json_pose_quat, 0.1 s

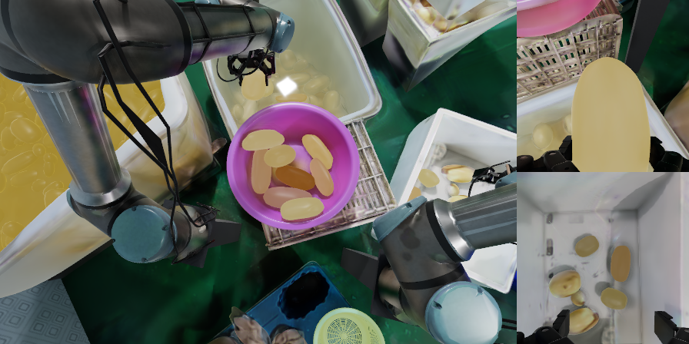R 360 -597 452, -1 0 -100, 26 97 0, 88. L 505 217 633, -42 -8 -91, -16 99 -1, 79. Camera 81 12 1414, 17 16 -97, 22 -97 -12
{"right": {"position": [0.360, -0.597, 0.452], "rotation": [0.003, -0.131, -0.991, -0.002], "gripper": 0.088}, "left": {"position": [0.505, 0.217, 0.633], "rotation": [0.215, 0.075, -0.973, 0.024], "gripper": 0.079}}

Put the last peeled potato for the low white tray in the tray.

{"right": {"position": [0.360, -0.598, 0.452], "rotation": [0.003, -0.132, -0.991, -0.001]}, "left": {"position": [0.533, 0.233, 0.522], "rotation": [0.228, 0.249, -0.941, 0.005], "gripper": 0.039}}
